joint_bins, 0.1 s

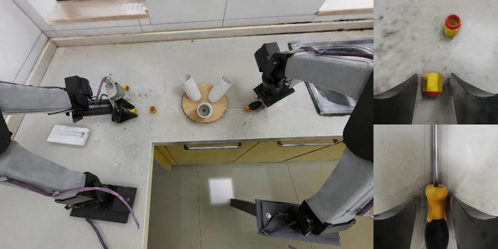R joints 15 120 86 -46 29 72, 418 -252 18, 27 -43 -86, -86 -50 -2, 43. L joints 20 102 44 -16 59 71, 327 289 21, 43 -76 -50, -87 -49 0, 43. Camera 47 9 555, 40 8 -91, 10 -99 -5

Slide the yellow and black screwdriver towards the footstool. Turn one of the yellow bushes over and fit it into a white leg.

128 128 129 127 128 128 128 128 128 128 128 128 128 130
